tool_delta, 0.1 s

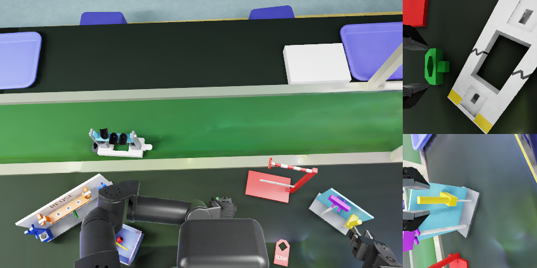R 496 1072 91, 18 81 55, -95 0 31, 34. L 60 1205 213, 2 93 36, -100 0 6, 53. Camera 1252, -2 92 38, 100 2 0

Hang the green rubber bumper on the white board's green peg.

R500500500500500500501 L501500503500500500534
